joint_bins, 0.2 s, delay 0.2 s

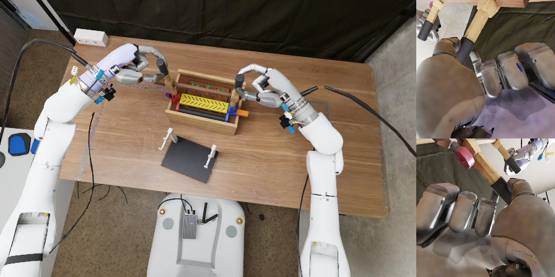R joints -27 -26 -11 -73 13 22 40, 643 -103 354, -5 96 -26, -99 -8 -8, 19, tips -60 -146 228, -58 -176 230, -30 -142 132, -10 -145 128, 10 -152 121. L joints 22 36 18 -76 -7 -16 -30, 672 109 349, -4 -87 -50, 99 -9 8, 19, tips -53 159 213, -53 189 216, -24 158 120, -4 160 116, 15 166 107. Camera 337 -46 882, 26 2 -96, 8 -100 0

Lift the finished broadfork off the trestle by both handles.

132 129 127 132 129 124 130 0 128 128 128 128 128 128 128 128 128 128 128 128 128 128 128 124 127 130 131 128 134 125 0 128 128 128 128 128 128 128 128 128 128 128 128 128 128 128
